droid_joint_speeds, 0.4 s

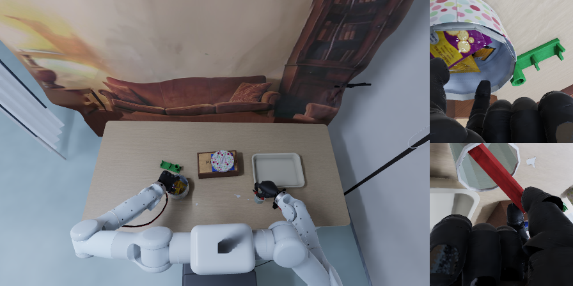R joints -127 -52 101 -115 -36 -19 16, 317 -220 102, -5 84 -54, -99 5 16, 11, tips 14 -136 185, 9 -158 186, -6 -135 119, 4 -134 105, 26 -135 103. L joints 51 -11 -9 -113 42 13 -1, 390 248 82, -9 -33 -94, 97 -23 -1, 50, tips 4 123 197, 11 185 195, -2 143 106, 14 142 90, 39 133 86. Camera -103 27 1410, 50 -2 -87, -4 -100 0

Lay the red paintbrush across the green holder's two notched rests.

[-0.12, 0.07, 0.24, -0.29, 0.22, 0.12, 0.21, 0.98, 0.000, 0.000, 0.000, 0.000, 0.000, 0.000, 0.000, 0.000, 0.000, 0.000, 0.000, 0.000, 0.000, 0.000, 0.000, 0.00, 0.00, 0.00, 0.00, 0.00, 0.00, 0.00, 0.45, 0.000, 0.000, 0.000, 0.000, 0.000, 0.000, 0.000, 0.000, 0.000, 0.000, 0.000, 0.000, 0.000, 0.000, 0.000]
